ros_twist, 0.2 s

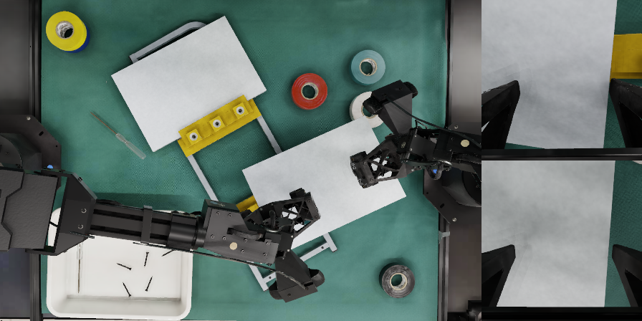R 21 -246 92, -11 19 -98, 39 -89 -22, 70. L -73 -66 93, 9 -18 -98, -41 89 -20, 70. Camera 33 20 884, -2 -2 -100, 2 -100 2

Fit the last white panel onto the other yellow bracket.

right_twist: {linear: {x: -0.135, y: 0.042, z: -0.006}, angular: {x: 0.03, y: 0.01, z: 0.09}}
right_gripper: {position: 0.070}
left_twist: {linear: {x: -0.139, y: 0.028, z: -0.003}, angular: {x: -0.01, y: 0.00, z: 0.09}}
left_gripper: {position: 0.070}
